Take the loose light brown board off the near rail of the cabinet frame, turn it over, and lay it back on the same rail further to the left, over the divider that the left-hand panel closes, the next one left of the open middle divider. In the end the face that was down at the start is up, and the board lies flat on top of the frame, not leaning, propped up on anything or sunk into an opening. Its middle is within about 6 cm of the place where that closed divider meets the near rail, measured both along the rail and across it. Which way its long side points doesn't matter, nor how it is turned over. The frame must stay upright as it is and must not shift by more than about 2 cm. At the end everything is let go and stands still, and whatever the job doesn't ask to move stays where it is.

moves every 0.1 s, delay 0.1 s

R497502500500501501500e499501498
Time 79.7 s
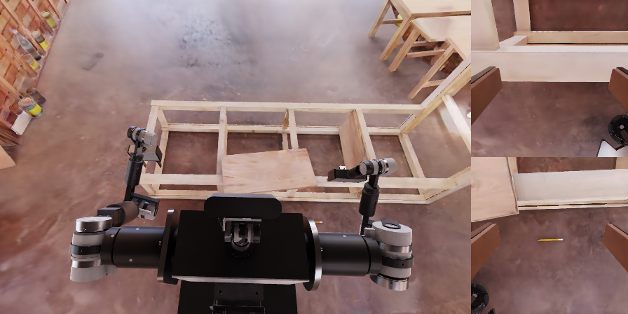C560 R624784376502597525600500495074e643778311 L385795402500600496600499498074e376772339

R488507500501503503500e494504494
R475514499502506505500e489509488
R463519497502509507500e484512483
R454522494501511510500e480514479
R447523491501512513500e478514474
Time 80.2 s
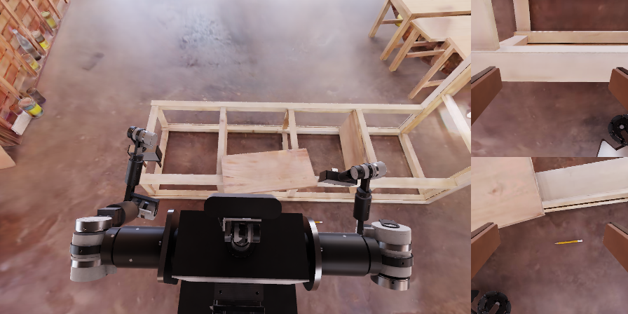C560 R611790376496596528598509483074e638782306 L385795402500600496600499498074e376772339

R443522487501513514500e477514471
R441519484500513515500e476513470
R441515482499512516500e477511471
R445511482498512515500e479508474
R454507483497510513500e482506478
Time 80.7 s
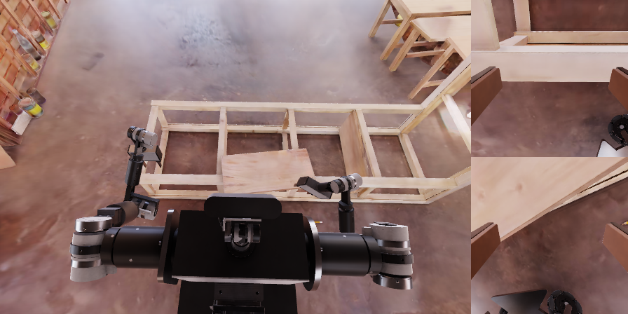C560 R580800370477592533584536460074e627788292 L385795402500600496600499498074e376772339

R466504487498507510500e486504483
R480502492499505506500e492502490
R492501496e497501497
hold
hold
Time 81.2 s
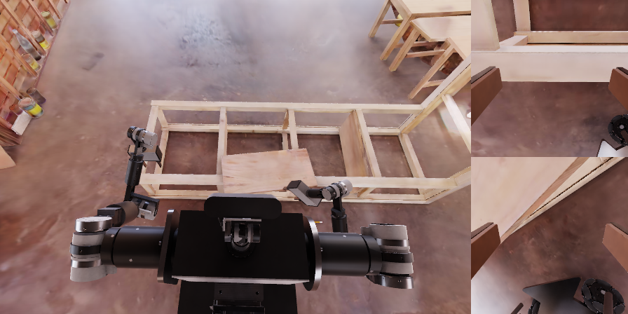C560 R567801365469589533575545451075e621790283 L385795402500600496600499498074e376772339

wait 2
R500503502503502504500
R499506503506504508500
R500509501507505510500
R500510501509507512500
R500511500509507513500
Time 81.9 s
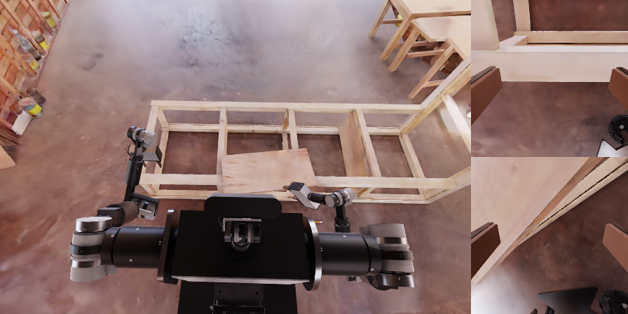C560 R566803368460580546565560452075e624789269 L385795402500600496600499498074e376772339

R500512498509507513500
R501512499509507513500
R501511498509507512500
R501510497509508512500
R501510495509508512500
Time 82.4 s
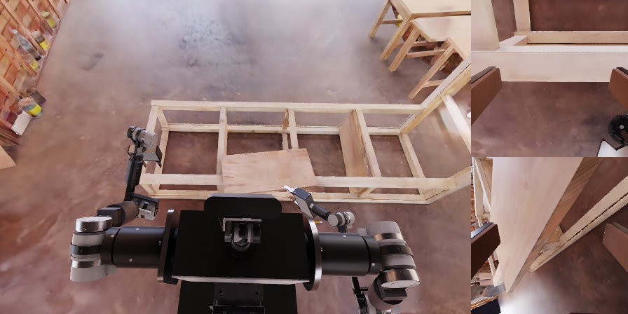C560 R566807369451554568538584461075e629782240 L385795402500600496600499498074e376772339

R501510495510508511500
R501510495510508510500
R501509495511508510500
R500508496511508510500
R500509501511508508500e565497553
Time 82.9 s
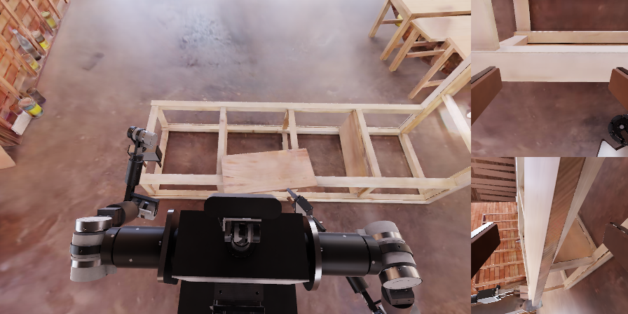C560 R567810368455529584516596475075e640776232 L385795402500600496600499498074e376772339

R498508506512508507500
R496505510509506505500
R494503511506503502500
R495501511504502502500
R496501510504502502500
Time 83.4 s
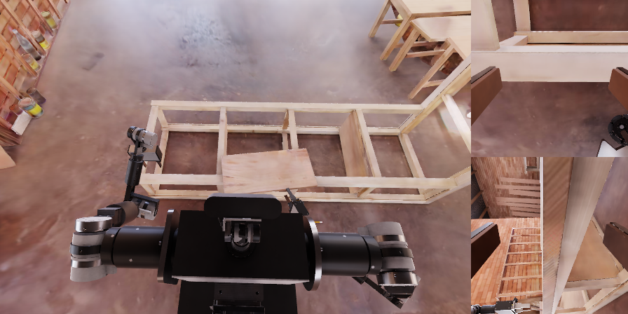C560 R566813372464510593504599491075e654778250 L385795402500600496600499498074e376772339

R497501509504503502500
R496501508503502501500
R497501505
R499501505
R499501506501501501500
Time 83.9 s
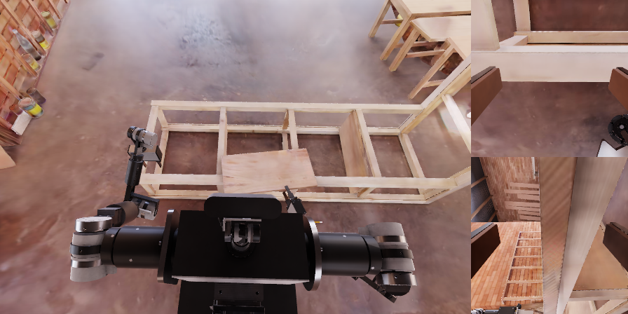C560 R564813376466505594502600495075e651781254 L385795402500600496600499498074e376772339

R498500506
R497500505
R498500505501501500500
R499500505
R499500504
